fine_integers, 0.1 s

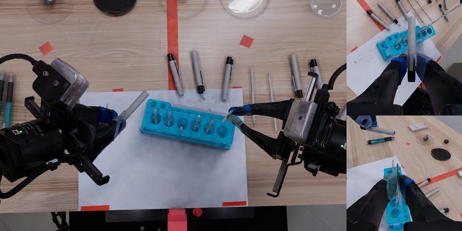R 224 -76 183, 37 89 -27, 92 -38 -1, 2. L 221 77 184, 30 -70 -64, -63 -65 42, 9. Camera 157 8 698, 13 -1 -99, -3 -100 0
22441,-7573,18272,-17300,-11472,-13075,228,22114,7732,18366,22780,-6846,7080,928

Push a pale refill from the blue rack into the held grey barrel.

25257,-6628,20382,-17897,-9891,-12223,0,22124,7742,18385,22782,-6831,7072,0
